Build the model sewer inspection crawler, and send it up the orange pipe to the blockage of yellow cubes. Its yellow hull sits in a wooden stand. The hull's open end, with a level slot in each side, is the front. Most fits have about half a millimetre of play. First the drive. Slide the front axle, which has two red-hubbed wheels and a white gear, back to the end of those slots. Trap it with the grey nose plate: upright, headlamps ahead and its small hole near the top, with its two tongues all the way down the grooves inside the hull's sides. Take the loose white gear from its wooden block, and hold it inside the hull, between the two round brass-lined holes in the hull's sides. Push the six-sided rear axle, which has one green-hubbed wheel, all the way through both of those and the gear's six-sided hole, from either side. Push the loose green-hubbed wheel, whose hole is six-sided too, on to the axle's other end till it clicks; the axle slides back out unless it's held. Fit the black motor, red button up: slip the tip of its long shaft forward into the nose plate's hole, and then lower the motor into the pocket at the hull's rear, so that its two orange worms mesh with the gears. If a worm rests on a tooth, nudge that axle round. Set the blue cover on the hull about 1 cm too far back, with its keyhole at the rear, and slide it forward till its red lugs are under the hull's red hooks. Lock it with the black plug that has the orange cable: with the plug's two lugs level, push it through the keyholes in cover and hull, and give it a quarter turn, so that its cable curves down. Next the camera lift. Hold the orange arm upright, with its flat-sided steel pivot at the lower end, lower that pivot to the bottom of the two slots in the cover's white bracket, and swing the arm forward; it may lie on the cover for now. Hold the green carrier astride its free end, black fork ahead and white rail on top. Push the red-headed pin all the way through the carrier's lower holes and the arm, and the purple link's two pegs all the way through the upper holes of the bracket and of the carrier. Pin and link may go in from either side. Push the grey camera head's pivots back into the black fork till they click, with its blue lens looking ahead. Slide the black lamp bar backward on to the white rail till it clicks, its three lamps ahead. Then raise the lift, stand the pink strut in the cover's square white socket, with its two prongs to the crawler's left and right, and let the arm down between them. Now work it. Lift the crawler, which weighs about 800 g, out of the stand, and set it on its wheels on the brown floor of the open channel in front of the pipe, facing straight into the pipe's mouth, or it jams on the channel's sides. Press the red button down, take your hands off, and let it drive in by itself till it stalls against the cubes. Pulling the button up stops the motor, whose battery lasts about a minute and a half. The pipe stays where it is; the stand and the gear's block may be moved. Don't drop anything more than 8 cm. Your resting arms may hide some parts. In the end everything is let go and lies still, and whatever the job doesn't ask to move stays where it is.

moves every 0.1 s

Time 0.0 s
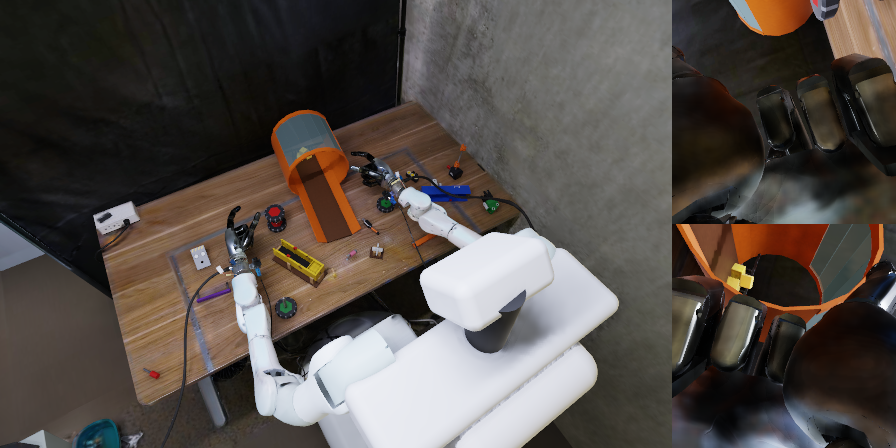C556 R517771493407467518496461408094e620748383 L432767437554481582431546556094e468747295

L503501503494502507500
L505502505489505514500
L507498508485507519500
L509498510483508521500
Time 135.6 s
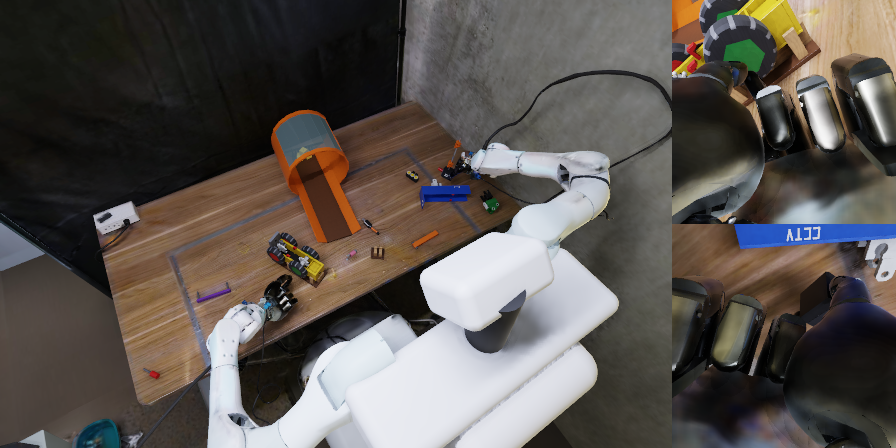C556 R617795501453586520439485422034e656683404 L463793393556499583517598490000e453728265

R468475484496476512490e510472487
R460471476494470515490e511475484
R452467469493465518490e511480484
R449466463492462520490e508487488
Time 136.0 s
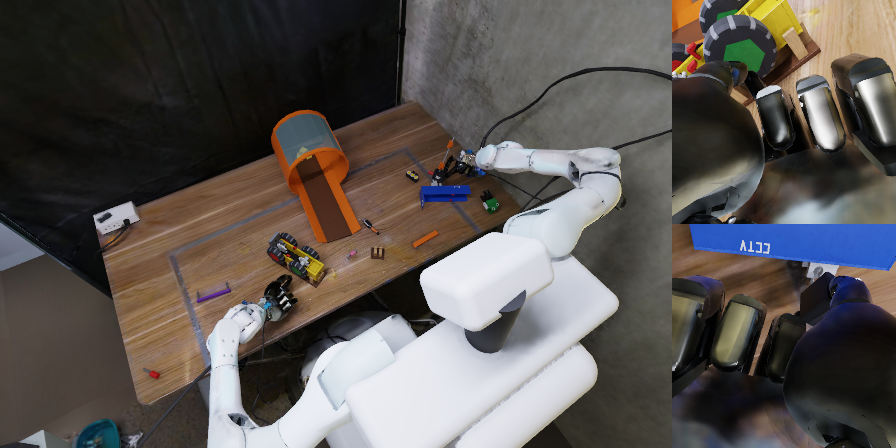C556 R605789493438578497467471410034e657678402 L463793393556499583517598490000e453728265

R449465461493462520490e503494495
R458468468495468518490
R464476475497475517490
R463483473498476516490
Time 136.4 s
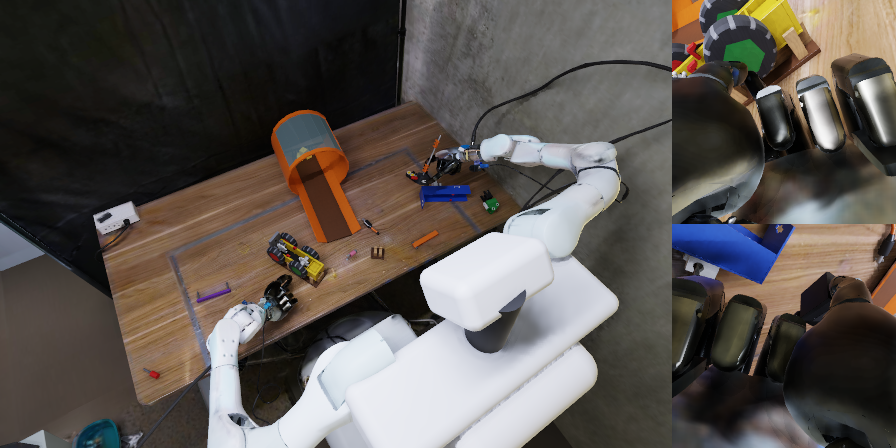C556 R585776480427557463518463409034e654677405 L463793393556499583517598490000e453728265

R461488466498477516490
R458489463499477517490
R455488462501477517490
R453488461503478517490
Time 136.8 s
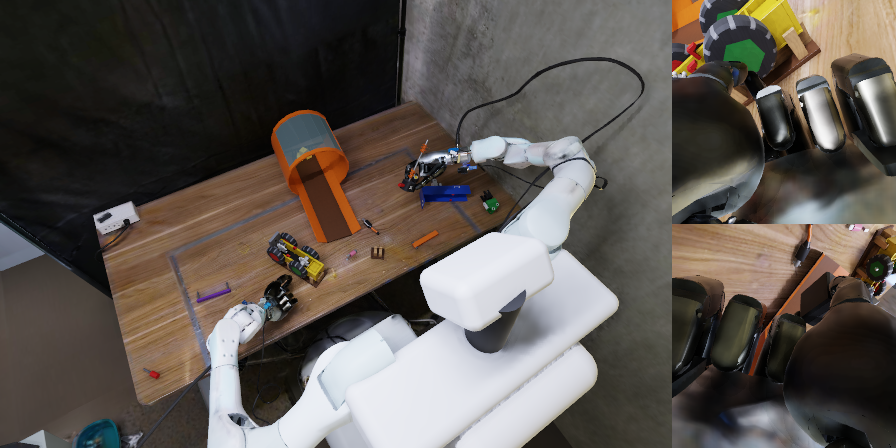C556 R568768466431540440554474420034e644682414 L463793393556499583517598490000e453728265

R451486460506480517490
R450484460508482518490
R449482461510483517490
R448480462512483516490e484515506
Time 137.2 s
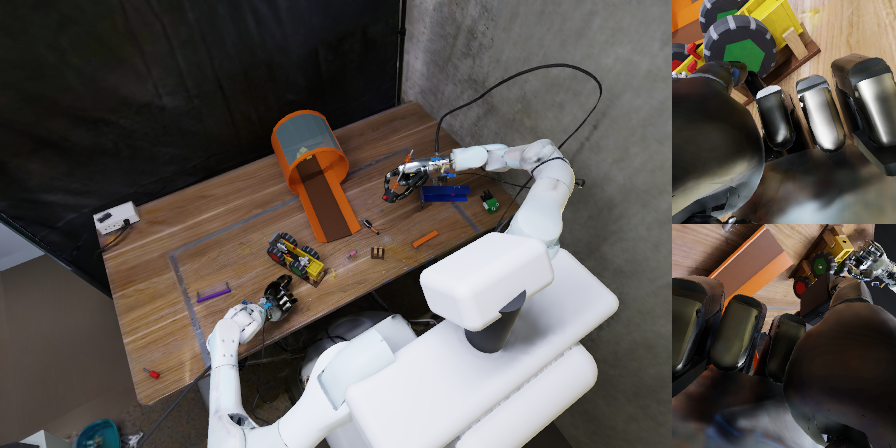C556 R549762450440534428576498435034e635689419 L463793393556499583517598490000e453728265

R446476462514484514490e491509504
R444470465516486515490
R446468466518486514490
R445467466520486513490
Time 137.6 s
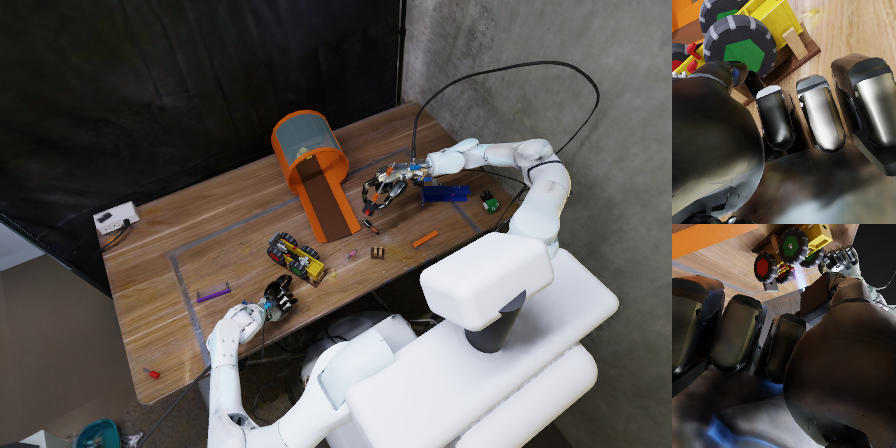C556 R532756437448541425586521453034e632690420 L463793393556499583517598490000e453728265

R447468466519487510490
R451468468519487508490
R459472472517489506490
R463474476514490505490e492493504
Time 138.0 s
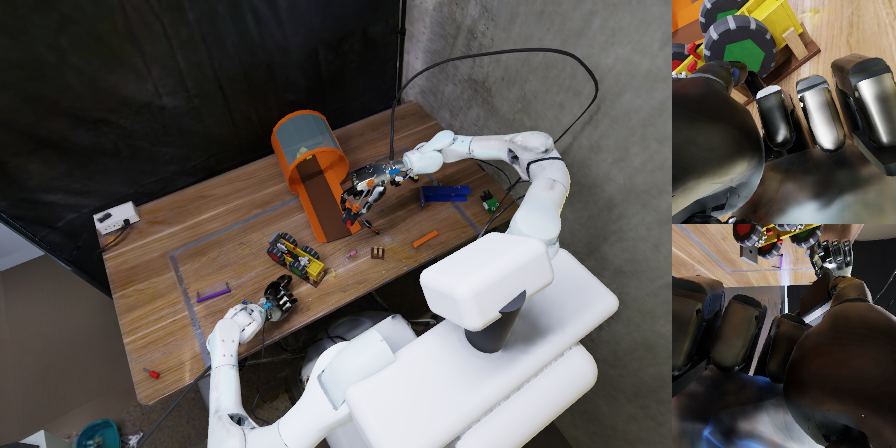C556 R513748424458558430590538478034e630686422 L463793393556499583517598490000e453728265

R478482486508494503490e495498502
R489489494502498502490
R497497499
R498497499
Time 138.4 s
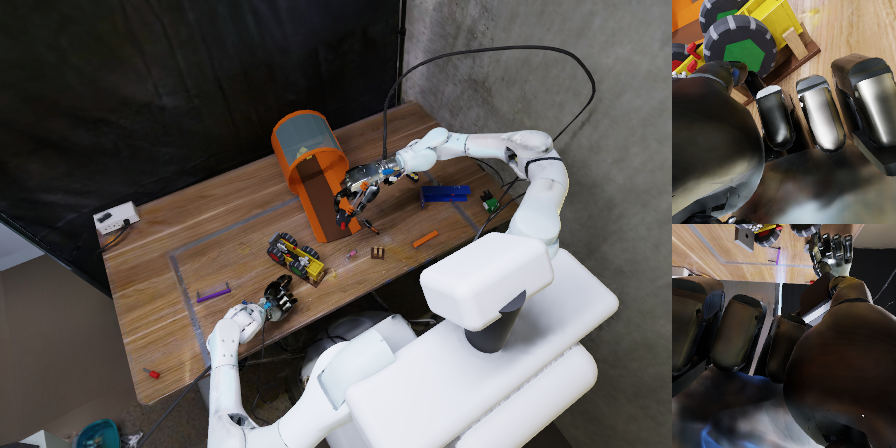C556 R509745422460560431590541483034e628685423 L463793393556499583517598490000e453728265

R498496500
R498496500
R498497500
R499497500
R499497500
R499498500
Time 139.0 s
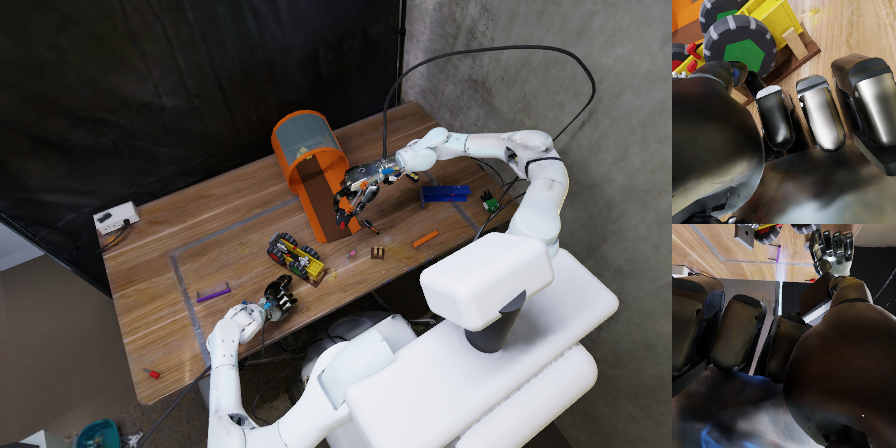C556 R509744422459560431590541483034e628685423 L463793393556499583517598490000e453727266

hold
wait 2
L490487493502503494540
L479474485503505489540
L472460486505507483540
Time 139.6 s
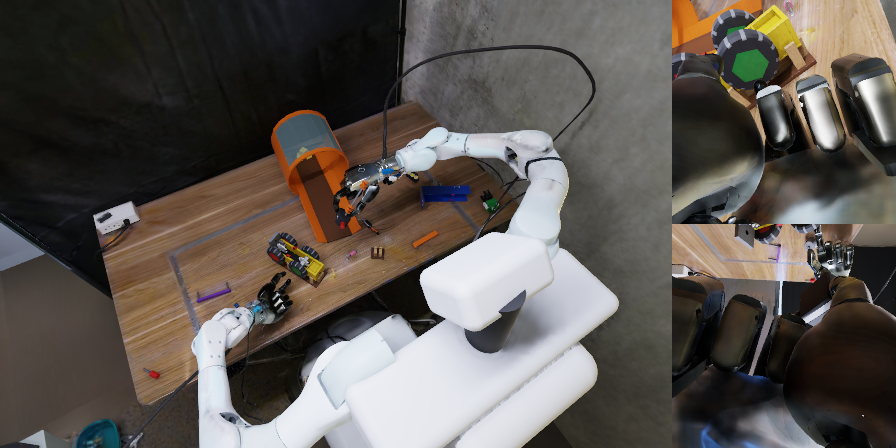C556 R509744422459560431590541483034e628685423 L461789389560492580525596491034e451724266

L478453489508510478519
L491454497508511476509
L502456505508510475500e483492541
L520459514509511474500e487496544
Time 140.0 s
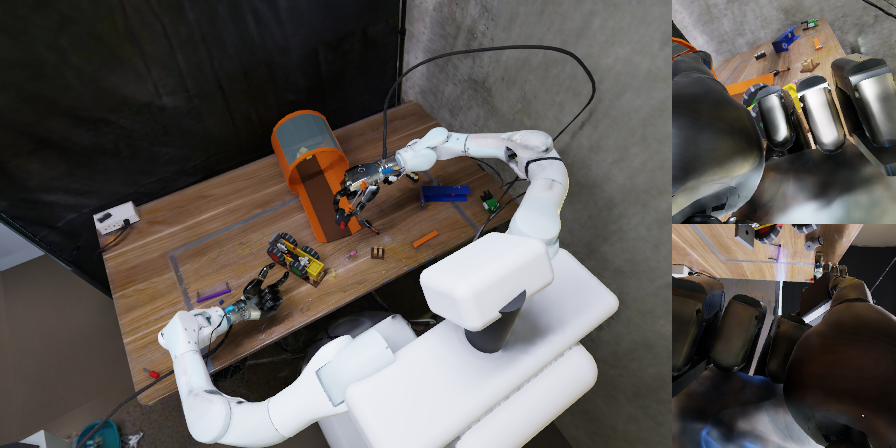C556 R509744422459560431590541483034e628685423 L459768387563458566559581495052e444721281

L530468515507512475500
L546472522507513475500
L553474528507512476500
L557481530507511479500
